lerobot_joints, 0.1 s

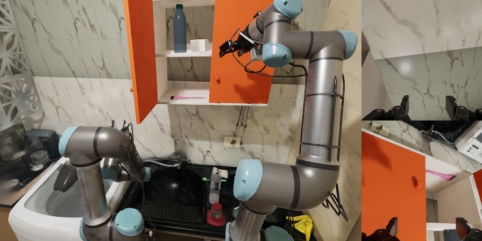R joints 83 -105 42 -82 -59 -20, 343 -75 913, 75 43 -50, -50 86 -1, 88. L joints 96 -86 143 -273 -88 4, 384 497 539, 80 12 59, -18 98 4, 59. Camera -545 1 996, 90 14 -41, 15 -99 0
{"right_j1.pos": 83.4, "right_j2.pos": -105.1, "right_j3.pos": 42.3, "right_j4.pos": -81.9, "right_j5.pos": -59.2, "right_j6.pos": -20.4, "right_grip.pos": 100, "left_j1.pos": 96.5, "left_j2.pos": -86.0, "left_j3.pos": 142.6, "left_j4.pos": -273.0, "left_j5.pos": -88.5, "left_j6.pos": 4.1, "left_grip.pos": 68}

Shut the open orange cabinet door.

{"right_j1.pos": 83.4, "right_j2.pos": -105.0, "right_j3.pos": 42.3, "right_j4.pos": -81.9, "right_j5.pos": -59.2, "right_j6.pos": -20.3, "right_grip.pos": 100, "left_j1.pos": 98.4, "left_j2.pos": -88.9, "left_j3.pos": 139.3, "left_j4.pos": -278.8, "left_j5.pos": -101.0, "left_j6.pos": 5.4, "left_grip.pos": 21}
